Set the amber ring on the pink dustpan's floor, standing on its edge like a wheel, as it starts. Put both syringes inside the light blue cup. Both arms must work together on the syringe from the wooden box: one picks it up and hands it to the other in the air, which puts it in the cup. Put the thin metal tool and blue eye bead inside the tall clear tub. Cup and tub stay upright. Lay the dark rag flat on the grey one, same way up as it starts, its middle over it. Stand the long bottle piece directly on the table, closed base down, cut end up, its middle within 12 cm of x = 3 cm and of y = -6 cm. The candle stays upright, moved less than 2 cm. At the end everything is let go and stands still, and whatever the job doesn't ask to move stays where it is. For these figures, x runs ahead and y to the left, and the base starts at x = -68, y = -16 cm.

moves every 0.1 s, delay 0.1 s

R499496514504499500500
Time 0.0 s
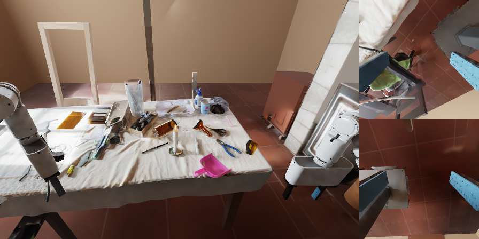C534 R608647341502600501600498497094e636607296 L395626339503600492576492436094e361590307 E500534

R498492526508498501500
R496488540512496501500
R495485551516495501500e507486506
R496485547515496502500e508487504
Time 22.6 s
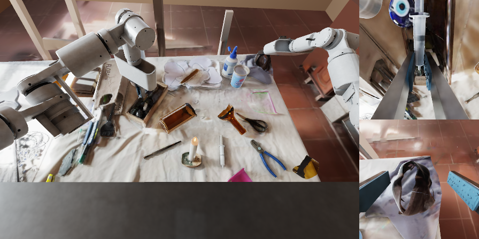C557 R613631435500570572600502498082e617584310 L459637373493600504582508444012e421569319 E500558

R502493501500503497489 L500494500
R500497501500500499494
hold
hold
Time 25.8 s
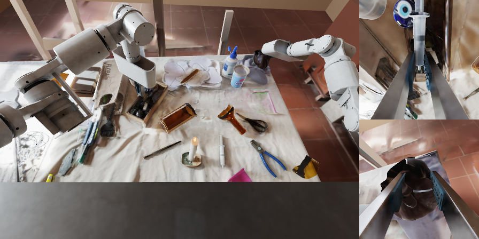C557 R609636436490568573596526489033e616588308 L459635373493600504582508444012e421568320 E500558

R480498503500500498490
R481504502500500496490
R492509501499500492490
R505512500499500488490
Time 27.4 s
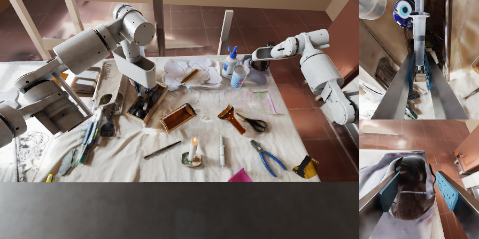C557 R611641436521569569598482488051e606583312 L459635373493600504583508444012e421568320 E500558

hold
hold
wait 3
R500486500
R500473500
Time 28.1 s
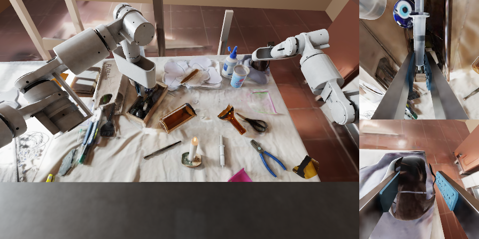C557 R610640435521569569598482489051e606583312 L459635373493600504583508444012e421568320 E500558

R499472501
R501478500
R500488500
R500497501
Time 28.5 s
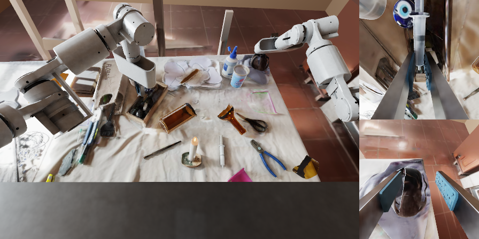C557 R610629436521569570598482489051e608581312 L459635373493600504583508444012e421568320 E500558

hold
hold
hold
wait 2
R487494492500493502500 L508495503505501496490
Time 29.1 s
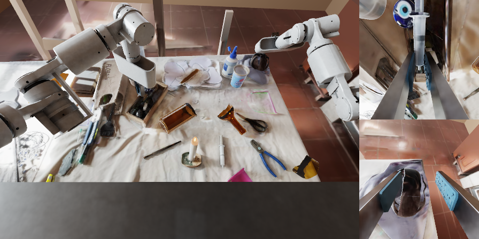C557 R610630436521569569598482488051e610582311 L459635373493600504583508444012e419569319 E500558

R474487484501485504500 L515491505509502491490
R461483474500478506500 L522489507514504486490
R451479468500473508500 L529485509518505483490
R447477467500472508494 L532484509520505481490
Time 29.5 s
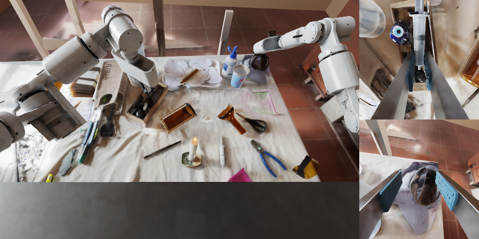C557 R593622426492569572597490521051e618588307 L470629375514596524581503441012e410579317 E500558

R448477467500473507494 L533483510520505480490
R446475467500475506494 L533483510520505480490
R446475467499476505500 L533482510521505480490
R445474467499476503500 L533482509521505480490
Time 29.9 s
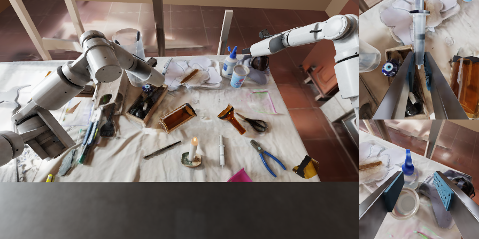C557 R570612412460568562583498556043e623588305 L485621380544575549576498435012e401596309 E500558

R445474467499477503500 L534482509520506480490e497544466
R444474468499479502500 L534482509520506480490e503542463
R444474468499480500500 L533482509520505480490
R444474468499481499500 L532483508519505481490
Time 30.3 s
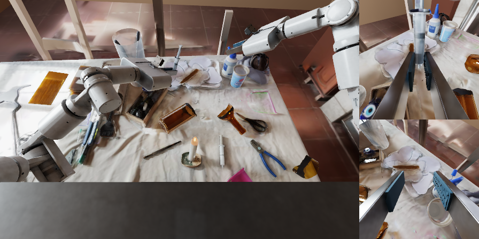C557 R546601399441567545561500580043e617583310 L500612384567541562569497428012e400612296 E500558

R445474469499482499500 L530484508518504482490
R452477473500485498500 L526486506516504484490
R458480476500488497500 L521488504513503487490
R469485482500491498500 L515490504509502491490
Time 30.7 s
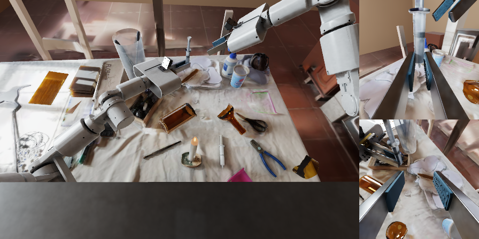C557 R528593388435569531543500590043e608576314 L510606387576511564565498424012e403619288 E500558

R479490489500494499500 L511493502506502494490
R489496494500497499500 L506496501504501496490
R496498498
hold
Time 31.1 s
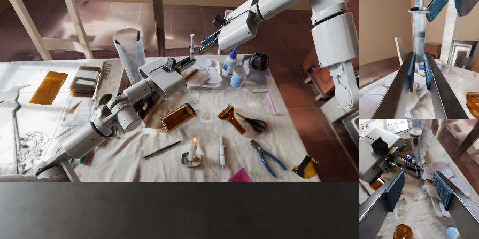C557 R519589384434570526536499593043e602572316 L514604387578500563563500422012e406620286 E500558

hold
hold
R493506503
R487513506499499500500
R484515506
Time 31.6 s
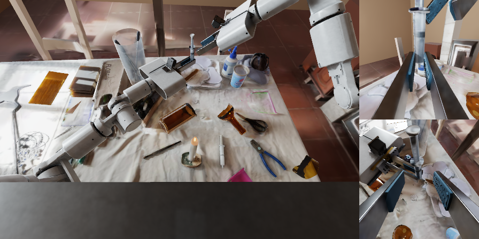C557 R517592385434571525535499594043e600572316 L514604387578500563563500422012e407620286 E500558

R485515505
R488511503
R491509502
R496504502500500500493
